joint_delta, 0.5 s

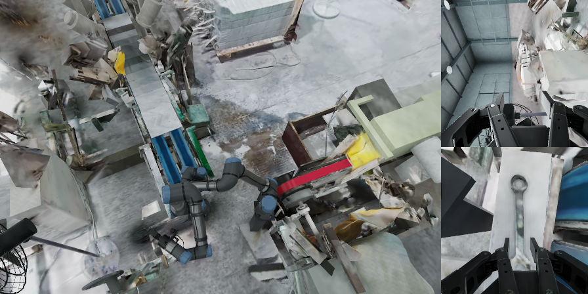R joints -11 -138 -74 -226 -104 135, 182 309 271, -19 23 -95, 82 58 -3, 36. L joints 100 -92 -113 25 -45 90, -239 555 831, 57 82 0, -1 1 -100, 60. Camera -584 147 2627, 45 -2 -89, -1 -100 2

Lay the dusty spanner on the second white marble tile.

R473599482417495473522 L500500500500500500501
